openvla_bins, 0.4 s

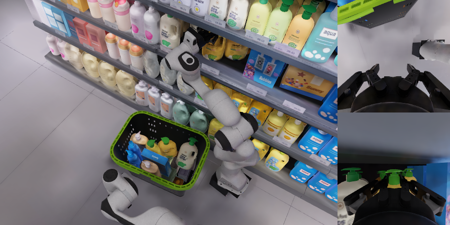R 250 -446 1500, 78 -61 15, 61 67 -43, 31. L -253 473 1541, 3 59 81, 74 54 -41, 85. Camera 1991, 0 -55 -83

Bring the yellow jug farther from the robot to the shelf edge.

129 128 128 128 128 128 50 128 128 128 128 128 128 255
